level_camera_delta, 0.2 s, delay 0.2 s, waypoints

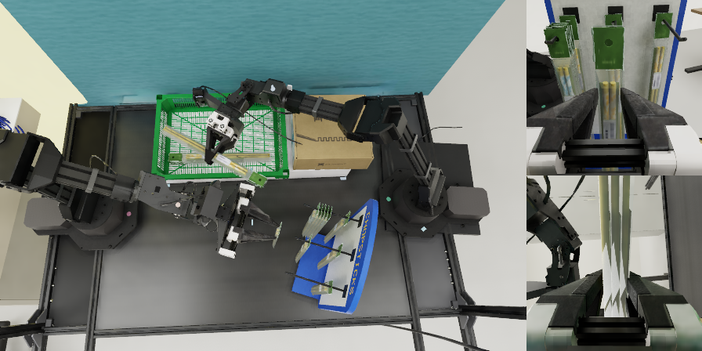R -131 801 320, -48 13 -87, 7 99 11, 15. L 20 740 134, 96 3 -27, -28 2 -96, 21. Camera 1032, 0 95 33, 100 0 0

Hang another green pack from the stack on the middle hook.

R500500500500501500497 L514504492500501499479
